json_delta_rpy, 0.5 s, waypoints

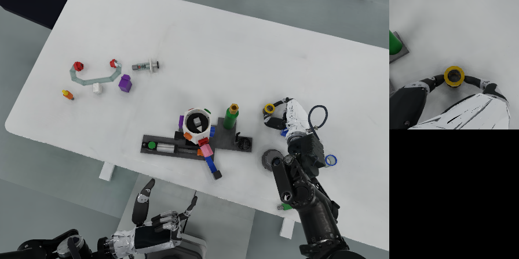R 566 -116 22, 25 62 -74, 93 -37 0, 26, tips -1 104 196, -1 162 205, -11 117 143, -31 122 144, -48 129 144. L 246 41 166, 98 -6 19, 1 -95 -32, 91, tips 25 76 196, 26 189 207, 31 119 145, 50 121 142, 66 128 140. Camera 241 -21 760, 25 12 -96, 36 -93 -2

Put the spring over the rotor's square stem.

{"right": {"position": {"x": 0.7, "y": 1.1, "z": 20.9}, "grip": 0.00}, "left": {"position": {"x": 0.2, "y": 0.0, "z": -0.2}, "rotation": {"roll": 0.0, "pitch": -0.1, "yaw": 0.0}, "grip": 1.00, "thumb": {"thumb_x": 0.0, "thumb_y": 0.1, "thumb_z": 0.0}, "index": {"index_x": 0.0, "index_y": -0.1, "index_z": 0.0}, "ring": {"ring_x": -0.1, "ring_y": 0.0, "ring_z": -0.2}}}
